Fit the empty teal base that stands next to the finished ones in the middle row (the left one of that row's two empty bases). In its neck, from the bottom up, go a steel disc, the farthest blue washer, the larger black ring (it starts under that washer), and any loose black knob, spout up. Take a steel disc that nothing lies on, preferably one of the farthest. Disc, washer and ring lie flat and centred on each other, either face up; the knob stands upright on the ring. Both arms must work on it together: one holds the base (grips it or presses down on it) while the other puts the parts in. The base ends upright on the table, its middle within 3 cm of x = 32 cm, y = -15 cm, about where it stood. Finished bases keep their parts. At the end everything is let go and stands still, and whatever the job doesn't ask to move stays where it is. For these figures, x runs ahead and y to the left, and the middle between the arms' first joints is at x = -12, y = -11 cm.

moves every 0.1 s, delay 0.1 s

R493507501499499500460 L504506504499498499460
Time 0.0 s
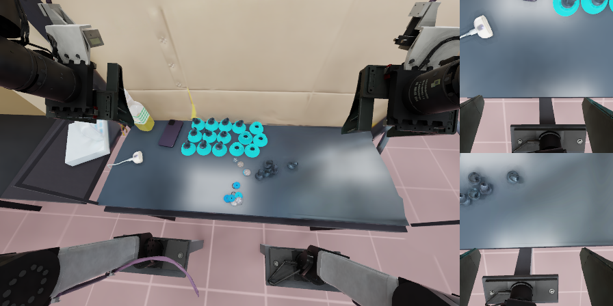C563 R568566300506587549599500487087 L435568309505591542600499490087

R487513503498498500460 L509511508498496498460
R471527507496495499462 L518524518496488495460
R460535508495493498483 L525533526494482492460
R452542507492491497490 L528542529490473488460
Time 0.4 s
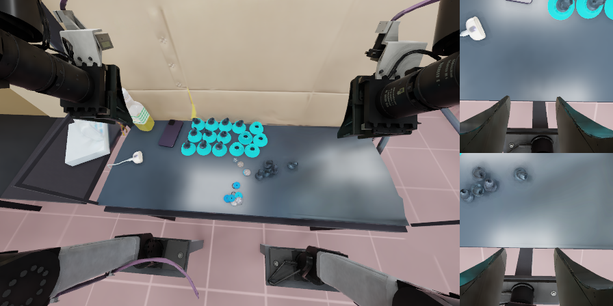C563 R559576303502590543600500496032 L440574313506592540600495497019

R451544507490490497500 L529544529488467486482
R452546509489489496500 L529543529488463485500
R452551511486488496500 L530541529488461485500
R452553511485487495500 L530540528488459484500
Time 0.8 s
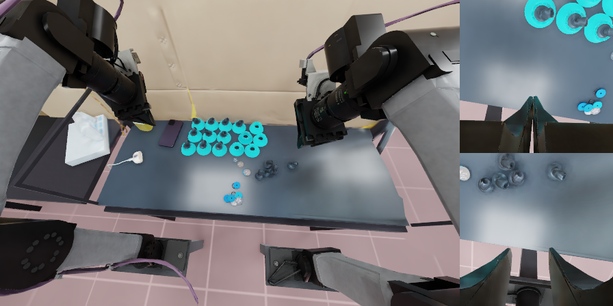C563 R541592305498595531599498514032 L449588322507596528594484530000

R451552512486487495500 L530539528488459484500
R451553513487487496500 L531539528488459483500
R451554513488487496500 L533540528487459483500
R452551514490489497500 L537540528488460483500
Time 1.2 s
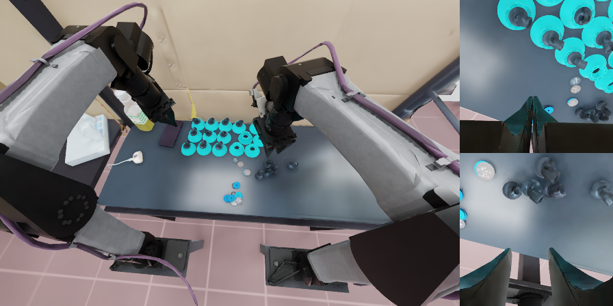C563 R524613308499599511595497532032 L457603330511598517572480567000

R451546517492490499500 L540540528488461483500
R457536520497494501500 L541538527490465483500
R462530519501497502500 L541538525490467484500
R471519515502499502500 L538535519492474487500
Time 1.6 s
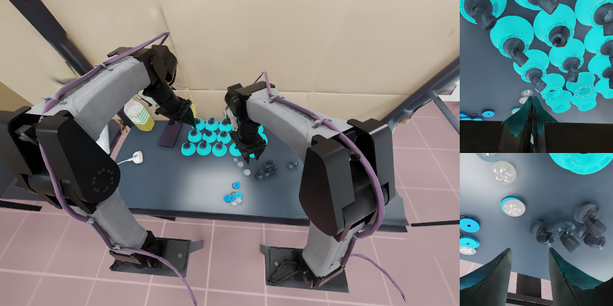C563 R512630311503600501591497542032 L468616339519597513541480589000

R477512513503501503500 L535533513492480490500
R484504511503501503500 L528525507494488494500
R488499509503502503500 L521519505496493496500
R489497508503501503500 L514511503498496497500
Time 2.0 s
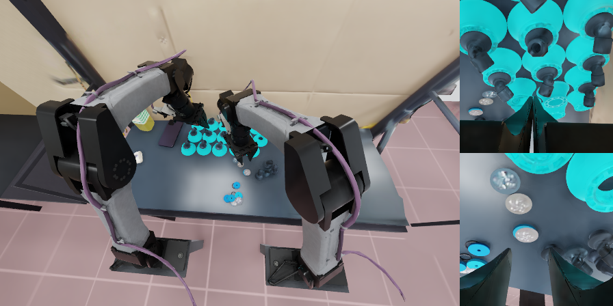C563 R508634312502600502591497542032 L477625342523597511526483595000

R489497508503501503500 L508507502499497498500
R490497508502501503500 L506505501
R490496507502501502500 L505505500
R492497505 L505505499
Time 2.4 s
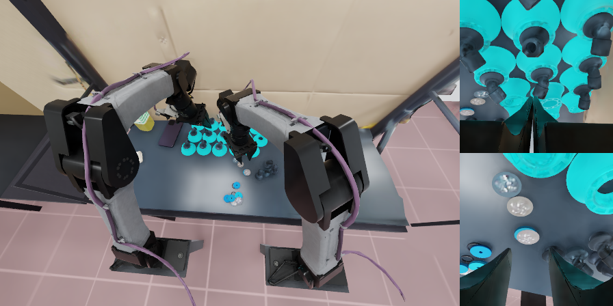C563 R507633314501600503591497542032 L477625342523597511523483596000

R495499502 L505505499
R498500501 L505505499
L503504499
L502502499
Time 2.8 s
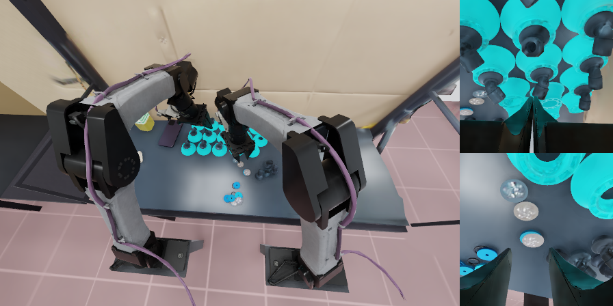C563 R506633314501600504591498541032 L479626342524596511523484596000

L500501500
hold
hold
R499506500500500500507
R498512499500500500507
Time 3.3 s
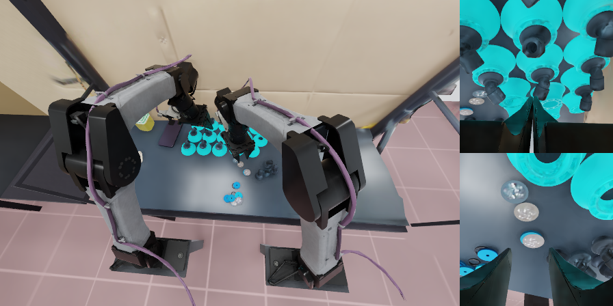C563 R506633315500600504591498541034 L479627342524596510523484596000

R498520498
R499527494
R502529489496500498500
R503528487495500498500
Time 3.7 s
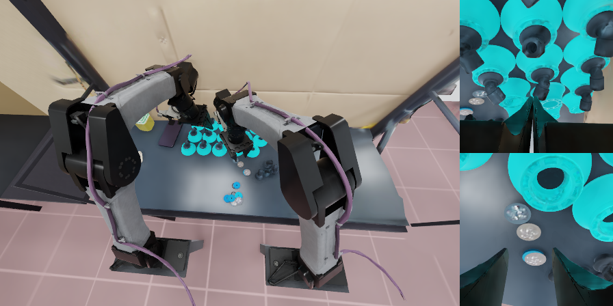C563 R504638317499600507591498541038 L479627342524596510523484596000

R504521488496500498500
R504516489497499498500
R504513489497499498500
R505513489497500498500
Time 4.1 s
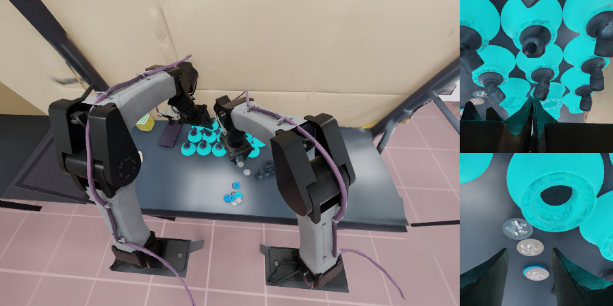C563 R503642317499600507591498541038 L479627342524596510523484596000

R505513489497500498500
R505513489496500498500
R505511489496500498500
R505510490497500498500
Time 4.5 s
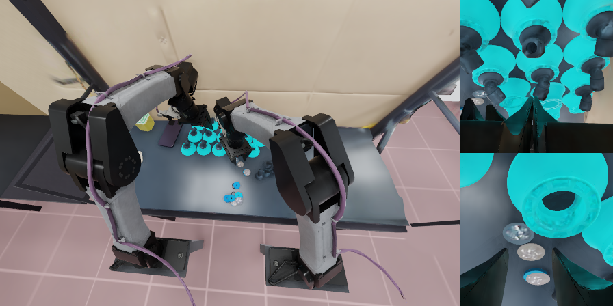C563 R503643317499600507591498541038 L479627342524596510523484596000

R505508490497499498500
R505508490497499498500
R505508490497499498500
R504506492
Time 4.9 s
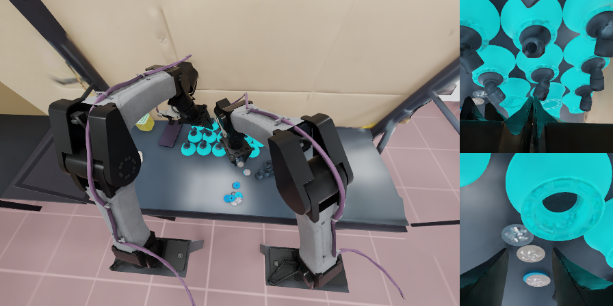C563 R504645316499600505591498541038 L479627342524596510523484596000

R503504494
R503504494
R503504494498500499480
R503504494498500499480
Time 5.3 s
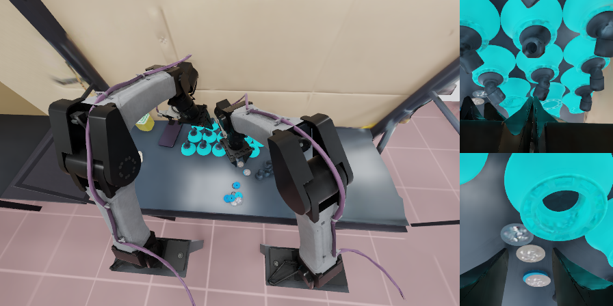C563 R504645316500600505591498541031 L479627342524596510523484596000

R502504495498499499488
R502504495
R502504495
R502504495
R498498501500500500506
R495492508501500501500
R495485508
R494479509
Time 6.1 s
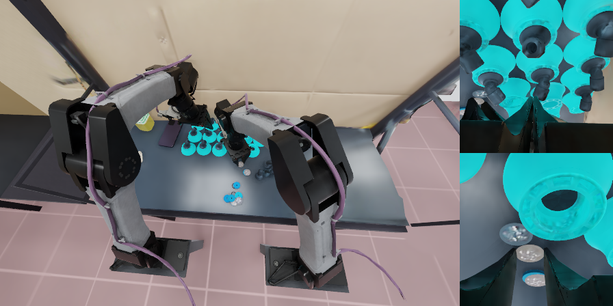C563 R504644315500600504591498541023 L479627342524596510523484596000

R494470509502501502500
R495463509503503502500
R495462510503513503500
R496463511504522504500
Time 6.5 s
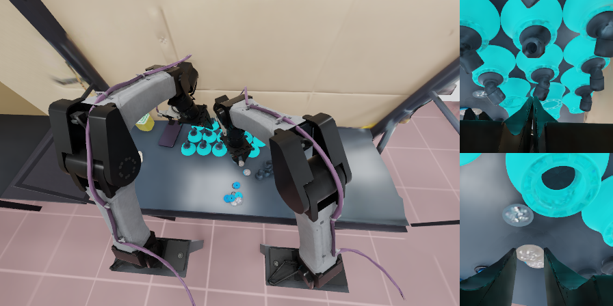C563 R504639315502600500592498539023 L479627342524596510523484596000

R498466515505534505500
R500468518505542505500
R504469523506549505500
R504470525506553506500
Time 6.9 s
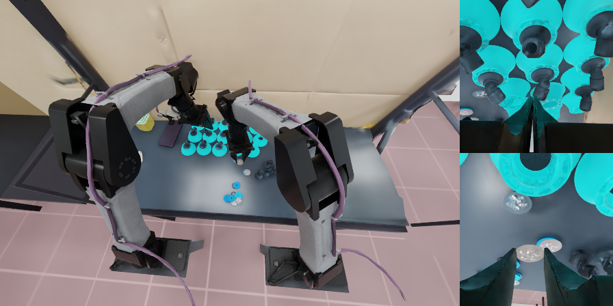C563 R506635317501600499600499505023 L479627342524596510523484596000

R503472525506554506500
R503472525507555506500
R503472524507556506500 L508500500
R504473523507556505500 L515500500
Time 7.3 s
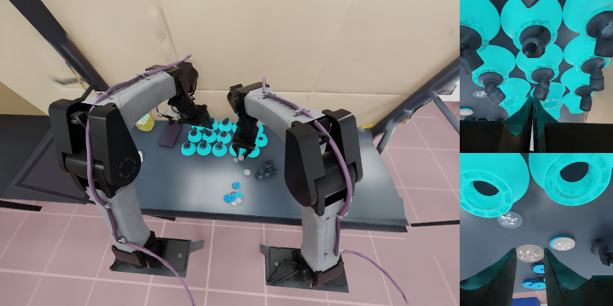C563 R509634323499600500589501454023 L479627342524596510523484596000

R506478520505556505500 L534499502
R507482519504556505500 L550497504
R508484519504556505500 L557496506
R508483520504556504500 L556498506
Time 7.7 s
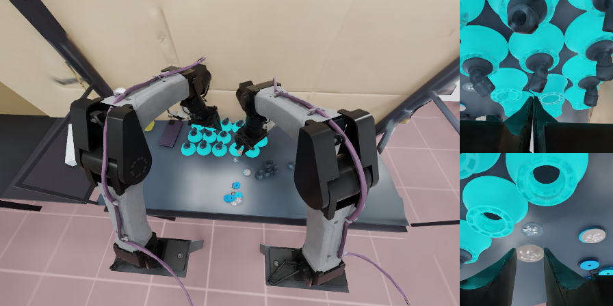C563 R513634326497600501553503415023 L493629342525596508526485595000

R509484521504553504500 L543504507502497500500
R509486523505550504500 L532510506501496501500
R512489527505540503500 L520508506502496501500
R514491530505531502500 L514504508503497500500
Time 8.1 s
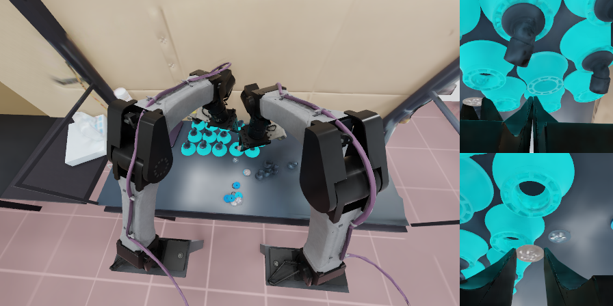C563 R516636330496600503508503400023 L505634341525597507525487596000

R515492533505520501500 L508497507503498500500
R514496535504512500500 L504495506503499500500
R512496532504506500500 L503494506
R511494525503504499500 L503494506
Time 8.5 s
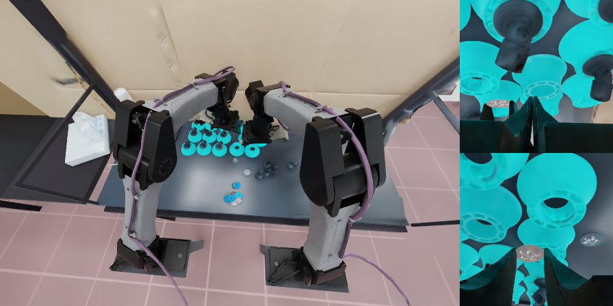C563 R519637336495600505493505400023 L506635342525597508524486596000

R508490518503503499500 L503494505
R506489516504502500500 L503494505
R507490512504502499500 L503494505
R507491511503502499500 L503495503
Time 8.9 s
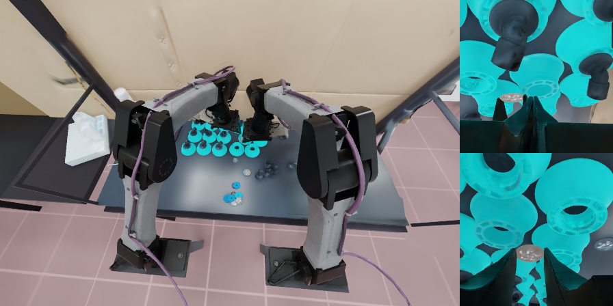C563 R519637338495600506493505400023 L507634343525596510524484596000

R507491510503502499500 L501497502
R507491511503502499500
R506492509503501499500
R505495506
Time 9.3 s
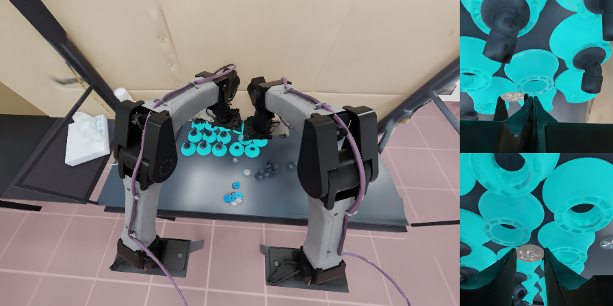C563 R520635341495600508491508401023 L507633343525596511524483596000

R503498502
R502498501
R501499501
hold
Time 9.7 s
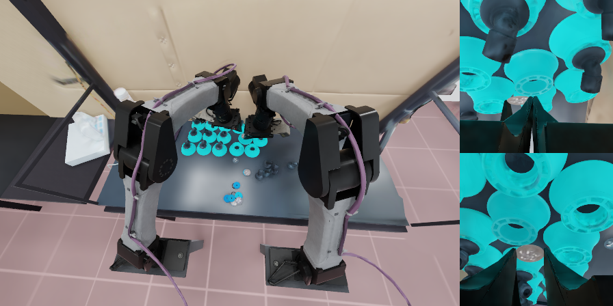C563 R521635341496600509491508401023 L507633343525596511524483596000

hold
hold
L500507499
L500512499
L499513498
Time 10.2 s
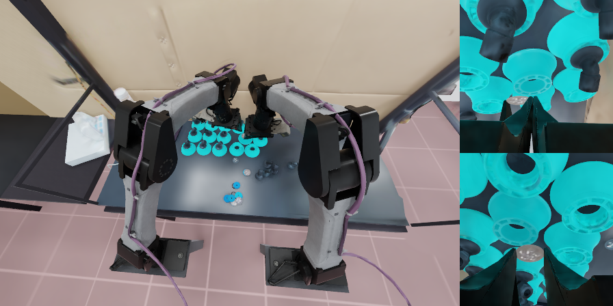C563 R521635341496600509491508401023 L508633345526596513524481595000

R501501503 L497517493497500502500
R502502505 L496520492496500502500
R504504506 L496520492496500502500
R505507505 L496519491496500502500
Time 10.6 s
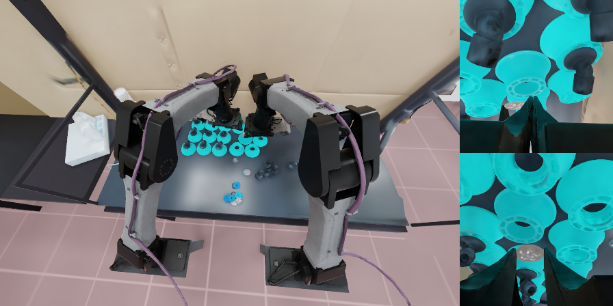C563 R521634343496599510491510401023 L508635345526596513524481595000

R505508505 L496517492496500502500
R503507504 L496515492496500502500
R502507503 L496516492496500502500
R501508502 L496517492496500502500
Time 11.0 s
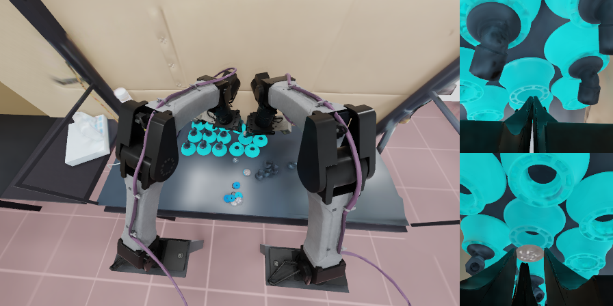C563 R523635345496599510491510401023 L508636344526596512524482595000

R500507501 L496516492496500502500
R500506500 L496515492496500502500
R500504499 L496513492496500502500
R500503499 L496512493497500502500
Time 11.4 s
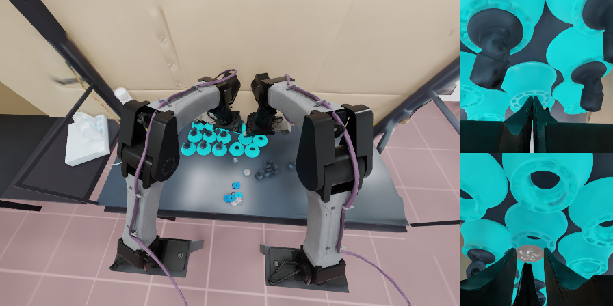C563 R523636345496599510491509401023 L508637344525596511524482596000

R500504499 L496511493497500502500
R500504499 L497511493497500502500
R500503499 L497509494497500501500
R500503499 L498506495
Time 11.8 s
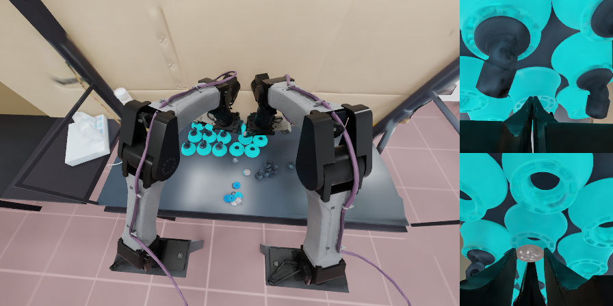C563 R523637345496600509491509401023 L507639343524597510524484596000

L499503497
L500501498
L500501498
L500501498
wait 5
L496494500501500500500
L492487500502500499500
L489479503
